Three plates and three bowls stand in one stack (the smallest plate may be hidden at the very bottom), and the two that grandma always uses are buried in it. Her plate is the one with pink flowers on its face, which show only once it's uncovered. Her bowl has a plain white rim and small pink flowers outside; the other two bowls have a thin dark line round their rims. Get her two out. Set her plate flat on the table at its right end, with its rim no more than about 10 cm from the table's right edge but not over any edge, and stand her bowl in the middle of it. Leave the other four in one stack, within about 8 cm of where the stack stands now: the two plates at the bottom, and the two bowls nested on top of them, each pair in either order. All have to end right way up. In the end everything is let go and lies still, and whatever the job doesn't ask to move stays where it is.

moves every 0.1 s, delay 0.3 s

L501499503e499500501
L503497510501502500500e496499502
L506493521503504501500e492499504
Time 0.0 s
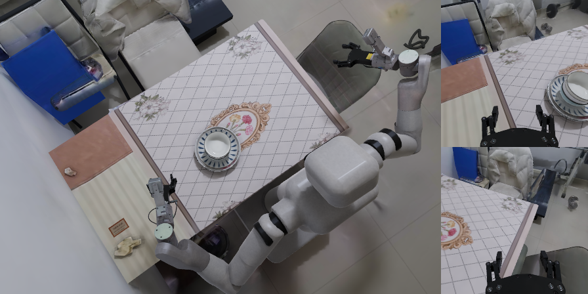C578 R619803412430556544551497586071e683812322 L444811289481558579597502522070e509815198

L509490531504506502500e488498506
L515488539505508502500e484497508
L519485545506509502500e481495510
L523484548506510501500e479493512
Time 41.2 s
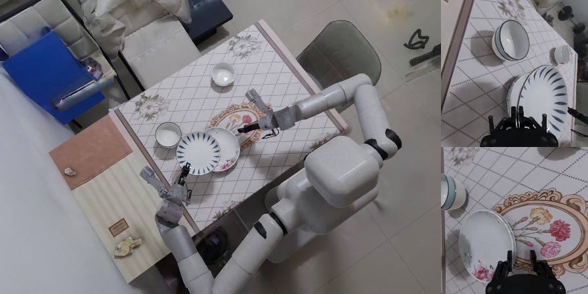C578 R524853347445583507574544551033e634797373 L462833301508574567551439561005e493777188

L495494492e503493497
L498497495e502496498
L499500497e502498499
L499501497
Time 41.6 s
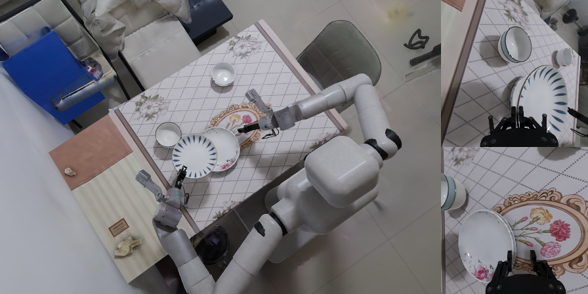C578 R524853347445583507574544551033e634797373 L460829297505575565551442563005e495773186

L499500498
hold
hold
hold
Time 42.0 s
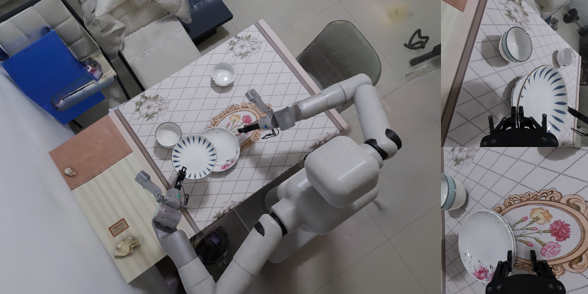C578 R524853347445583507574544551033e634797373 L459828297505576565551442564005e495773186

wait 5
R498503498500500500487
R495506497500500500487
R493508496500500500492
R492508496
R492508496501500499500
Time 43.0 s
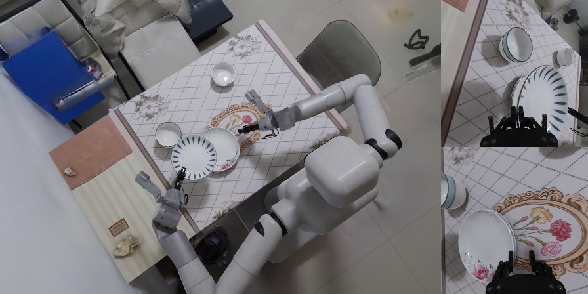C578 R524854346445583507574544551023e633797372 L459829296505576565551442564005e495773186

R493507496
R493506496
R495505498
R496505499
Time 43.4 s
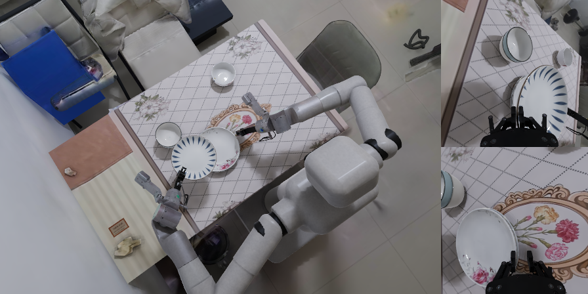C578 R521857344446584507574543552022e630799371 L459829296505576565551442564005e495773186

R496505499
R496505499
R496505499
R496504499
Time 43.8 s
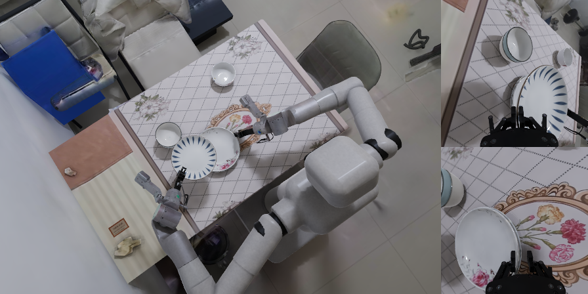C578 R519859343446584508574543552022e627800370 L459829296505576565551442564005e495773186

R497504499e494497501
R497503499e494496502
R497502501
R496502501
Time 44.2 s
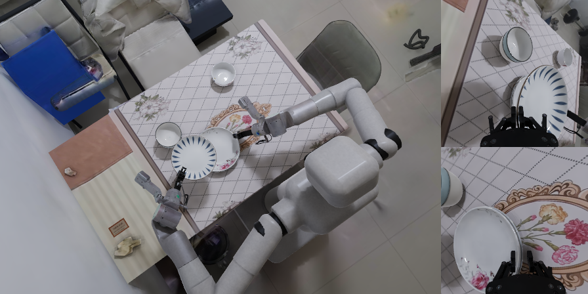C578 R518861342446584507574543552022e626801370 L459829296505576565551442564005e495773186

R497502501
R497502500
R498502500
R498503500
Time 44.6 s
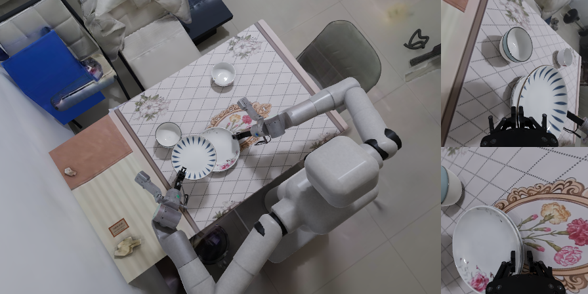C578 R517862342446584507574543552022e625800370 L459829296505576565551442564005e495773186

R498503501501500500500
R498503500
R498503500
R498504501
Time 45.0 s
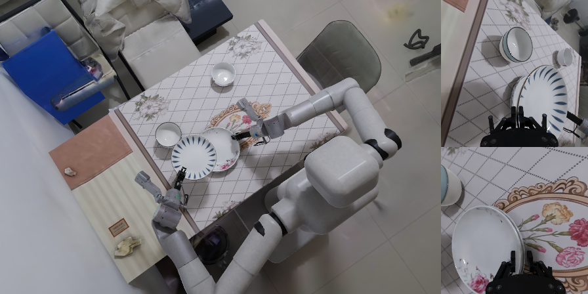C578 R517863341446584508574542552022e624801370 L459829296505576565551442564005e495773186

R498503501
R499501501500501500478
R499500501500501500478
R499499501500500500489
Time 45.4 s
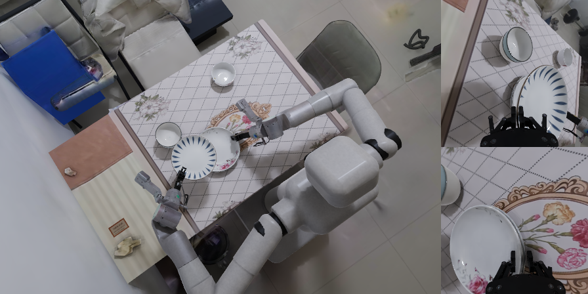C578 R516865341446584508574542552022e623801369 L459829296505576565551442564005e495773186

R499499502500500500492
R499499502500500500492
R499499502500501500492
R499499502
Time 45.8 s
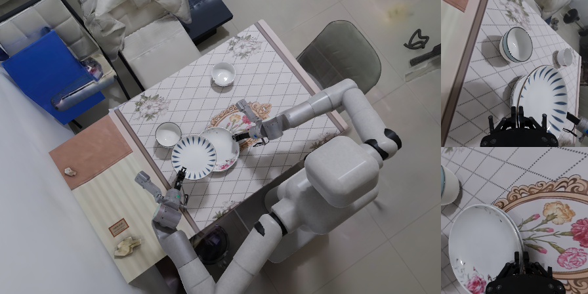C578 R516865341447584508574542552008e623801369 L459829296505576565551442564005e495773186

R499499502
R499499502
R499499502
R499500502
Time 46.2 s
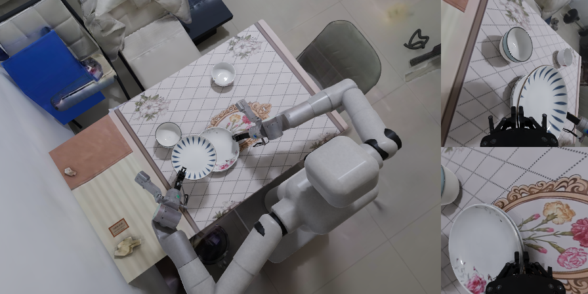C578 R516865341447584508575542552008e623801369 L459829296505576565551442564005e495773186

R499500502
hold
hold
R500500502501500500514
R500500501501500500513
R500500501500500500510
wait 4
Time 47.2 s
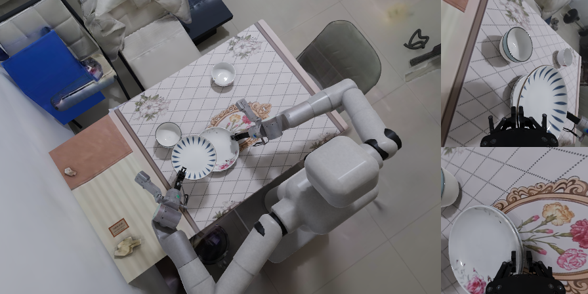C578 R516865341447584508575542552019e623801369 L459829296505576565551442564005e495773186

R501498499
R501496500
R501497500500500500480
R500498500501500500480
R500499499501499500490
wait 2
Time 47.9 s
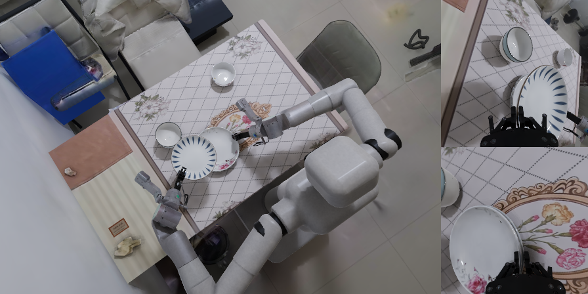C578 R516864342447584508575542552004e623801369 L459829296505576565551442564005e495773186

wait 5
R500497499
R500493499
R503487501
R504481504
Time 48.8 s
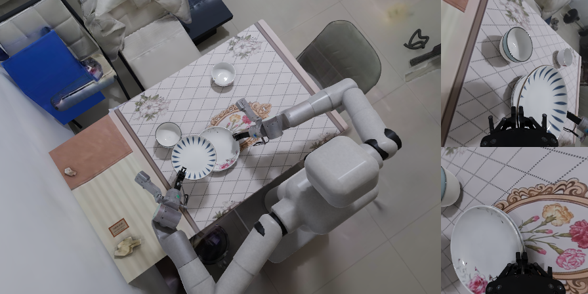C578 R516864342447584509574541553004e623800370 L459829296505576565551442564005e495773186

R502485505
R500492505
R501497504
R501497504
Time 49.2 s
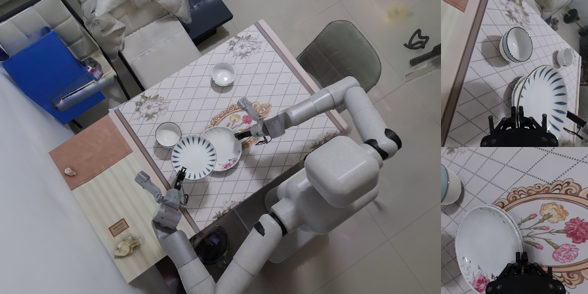C578 R518859342448585508574541553004e624799371 L459829296505576565551442564005e495773186

R501497503
R500497502499501501519
R499497501499501501519
R499498501500501501514
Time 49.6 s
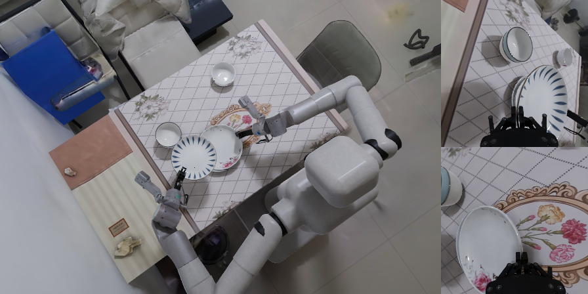C578 R519859343448585509574541553004e626798371 L459829296505576565551442564005e495773186

hold
hold
hold
hold
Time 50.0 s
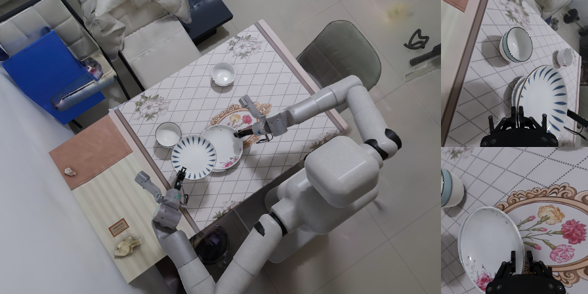C578 R519858343447584509574542553021e626798371 L459829296505576565551442564005e495773186

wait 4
R499504500499500501500
R498508500
R499512500498500501500
R500512498
R502509499499500500479
R501504499500500500479
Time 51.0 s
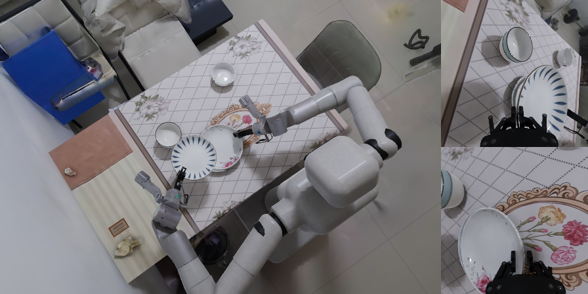C578 R518860343445583507573544552021e627799371 L459829296505576565551442564005e495773186

R500502500500500500489
R500501500500500500495
R500501500500500500495
R500501500500500500495
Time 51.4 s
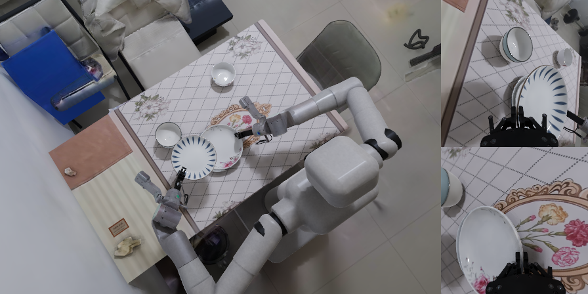C578 R518862343444583507573545551005e628800370 L459829296505576565551442564005e495773186

R500496500499500501495
R500492500498500503495
R500481500496500506495
R498472499495500508495
R497476500496500507495
R498483500497500505495
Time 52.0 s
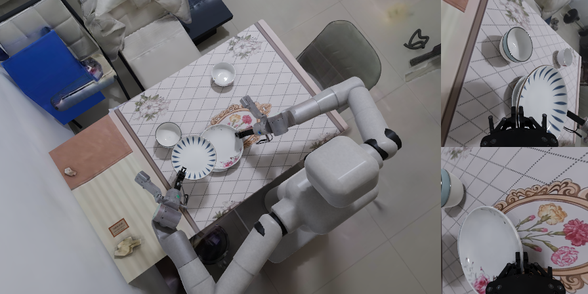C578 R519860343442581504572549550005e630799371 L459829296505576565551442564005e495773186

R499490499498500503495
R498494499e503504498
R498496498e501504497
R498497498
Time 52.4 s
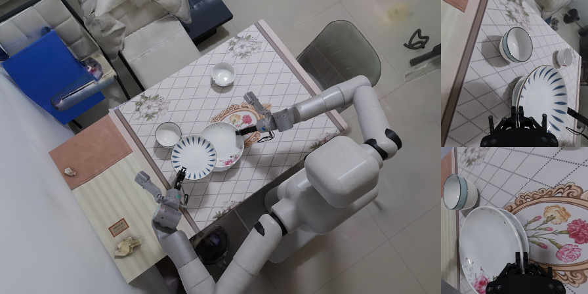C578 R519853343437577502569555547005e634799371 L459829296505576565551442564005e495773186

R498496498
R497495499
R497495499
R497496499
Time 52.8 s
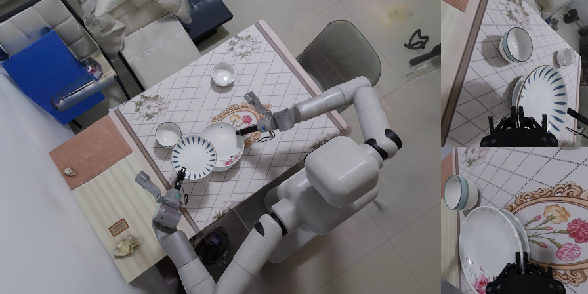C578 R519853343436577501568556547005e635799371 L459829296505576565551442564005e495773186

R497496499
R497496499
R497496499
R497496499
R498497499
R499498499
R499498500
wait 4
R500499503e501501500
R499499510499501502495e508504497
R500500523498503504495e517508494
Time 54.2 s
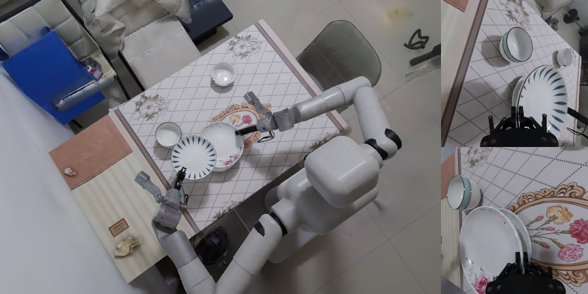C578 R518853343436577501568556547005e635800371 L459829296505576565551442564005e495773186

R505504536497505505495e526511490
R513508548497506506495e534512487
R524513557498507505495e541512483
R537519564499508503495e545509480
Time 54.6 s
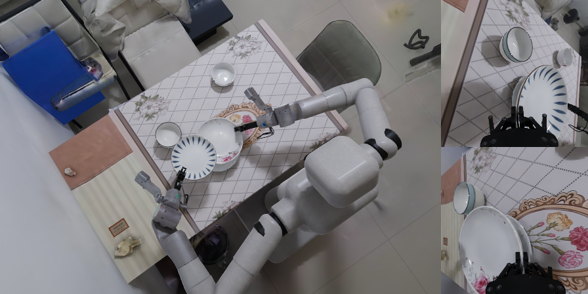C578 R517850350431572501565562545005e641802368 L459829296505576565551442564005e495773186

R550523567499508501495e547505478
R564527566500507499495e548500476
R576528562501506497495e548494476
R584527555500504495495e546488477
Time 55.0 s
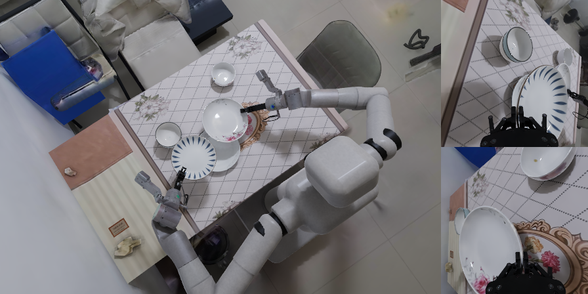C578 R529854375425566505563567540005e657804362 L459829296505576565551442564005e495773186

R587523547500503493495e541484479
R586518539500503492495e536480482
R580513529499502492495e531479485
R570509521499500492495e525479488
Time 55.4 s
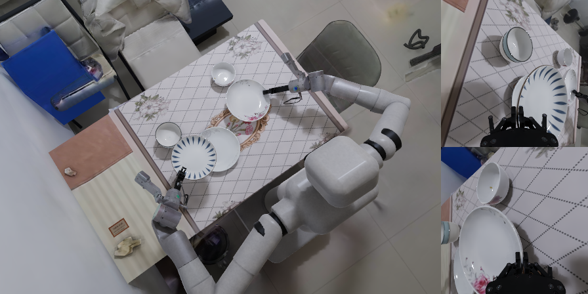C578 R559861398428569510567564539005e674801353 L459829296505576565551442564005e495773186

R558505515499500493495e519482491
R543503510499500495495e513485494
R526502505499500497495e508491497
R512503501e503496498
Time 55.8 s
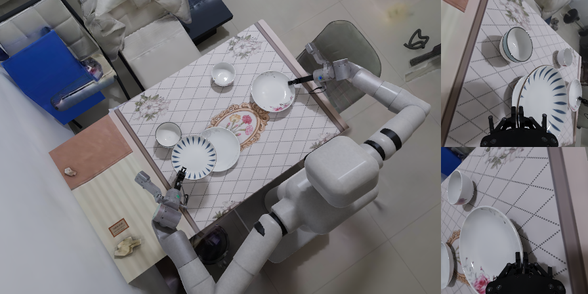C578 R587863407435575510572557539005e684794349 L459829296505576565551442564005e495773186

R504502500
R502502500
R502501500
R502501500
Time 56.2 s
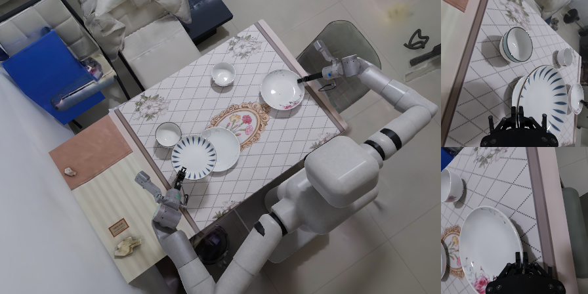C578 R593864409437577509573556539005e686791347 L459829296505576565551442564005e495773186

R502501500
R501501499
R501501499
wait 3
L501501500e501501500
L501505500500499500496e501503500
L502510500e501507500
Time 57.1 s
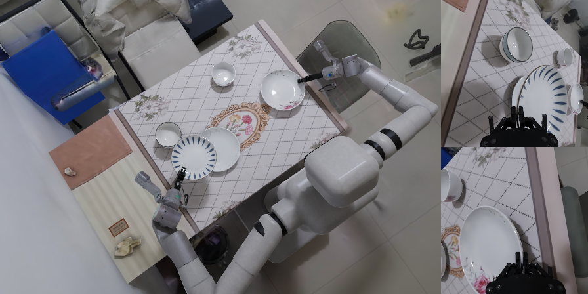C578 R593864408437577509574556538005e687791347 L459829296505576565551442564005e495773186

L503515501499499499496e501511501
L506518504e500514502
L507520506e500516503
L511522508e501519503
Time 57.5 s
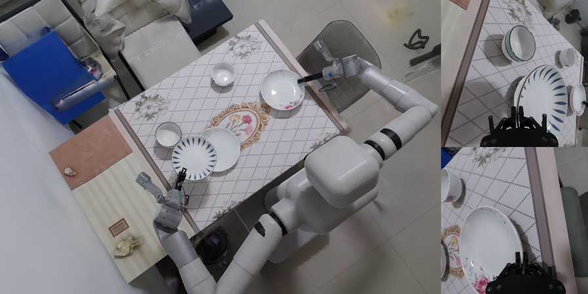C578 R593864408437577509574556538005e687791347 L460833296505577564550443565005e496775186

L514522512501502499496e499521505
L517522515501503499496e498521508
L519521518501503499496e497521509
L521520520501504499496e496521511
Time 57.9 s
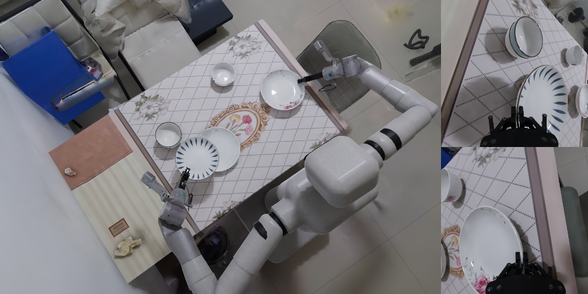C578 R593864408437577509574556538005e687791347 L464843298505577563550443565005e496782187

L522518522501505500496e495520512
L522515522501505500496e495518512
L522512521502505500496e495516512
L520509519502505501496e496513511
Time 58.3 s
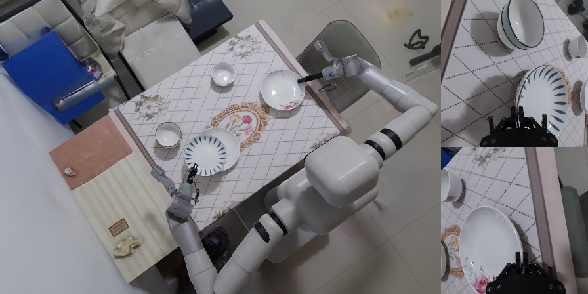C578 R593864408437577509574556538005e687791347 L472852305509577563553443562005e495790191

L518506517501505501496e496511510
L513504514501504501496e496508508
L507501509e498504505
L504499504e499502502
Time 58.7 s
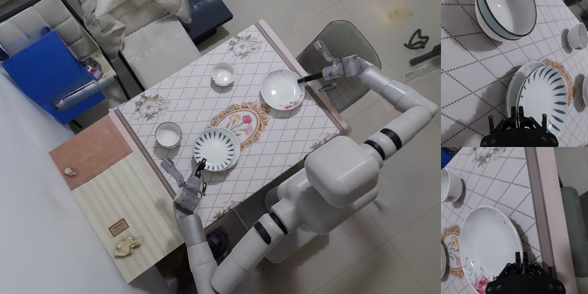C578 R593864408437577509574556538005e687791347 L480857312513577563558443558005e493795195

L501499502
hold
hold
hold
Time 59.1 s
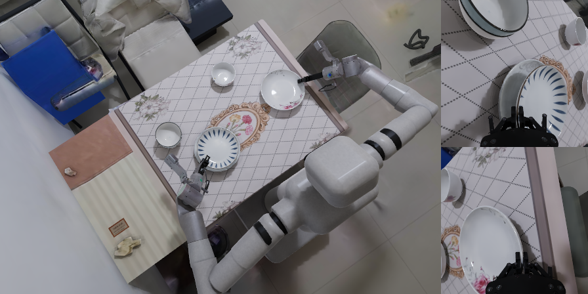C578 R593864408437577509574556538005e687791347 L481857314514576563559442557005e492797197

R500503500 L500502504
R500505500 L500506506
R501507500 L500510505
R500508501 L501512504
R500508501 L501513503
R500506501 L501509502
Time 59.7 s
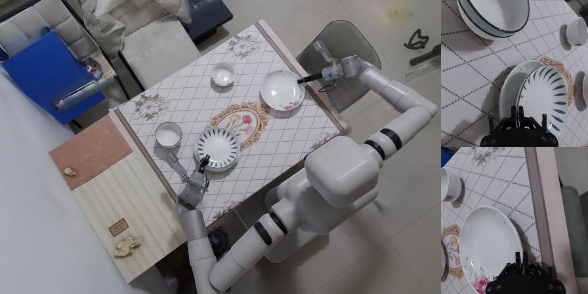C578 R593865408437577509574556539005e686792347 L481860315513576563559443557005e492798198

R500505501 L500508501
R500505501 L500508501
R500504500500500500515 L501506501500500500514
R500502501500500500515 L501501501501500500511
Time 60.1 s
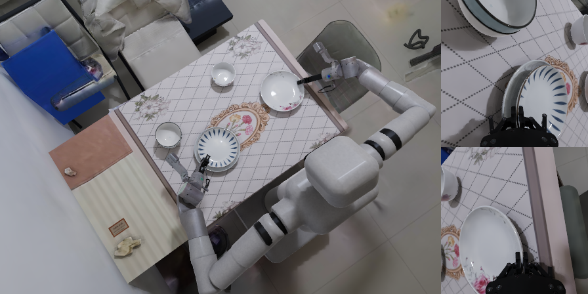C578 R593868408437577509574556538005e686793347 L481864316513576563559443557005e492800199

R501501501500500500512 L500500500500500500508
R502503500
R503504500
R503504500
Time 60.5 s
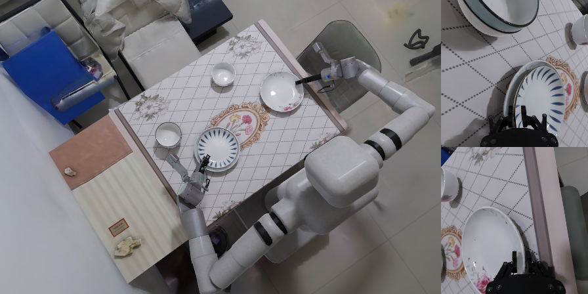C578 R592868409436576509573557539018e685794347 L481866316513576564559442556015e493801199

R503504500
R506500501 L498496497
R508496502 L496492496
R508483505 L489482495500500500507
R506474506 L485473494500500500507
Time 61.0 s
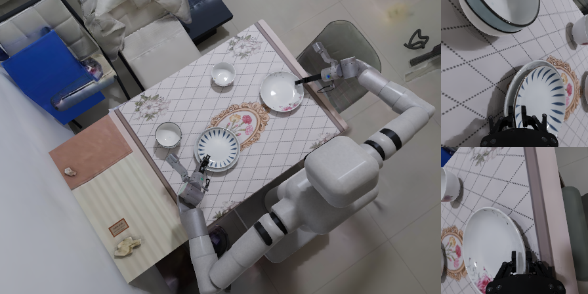C578 R593867409436576509573557538019e686793347 L481865316514576564559442557015e492800199

R495466508 L477465500
R483463506e496489512 L475461506
R477461506e493492514 L474462509
R480465507 L476466509
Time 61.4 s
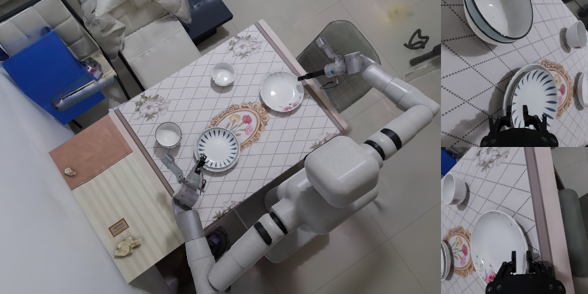C578 R594858411437577509574557537019e687789349 L477855315515576564558441556022e489795199

R486477505 L483477505
R490486503 L489486503
R497495501 L495494501
Re500495503 L497499500
